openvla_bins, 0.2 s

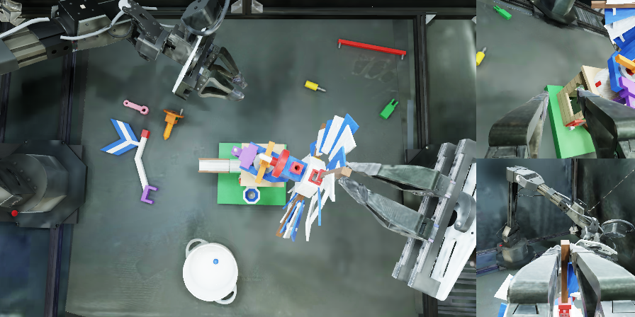R 115 18 292, -92 -40 1, 40 -91 10, 8. L 3 -127 536, 85 43 31, -20 80 -56, 28. Camera 694, -2 -9 -100

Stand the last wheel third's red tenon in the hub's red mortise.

129 129 130 132 123 129 0 128 128 128 128 128 128 120
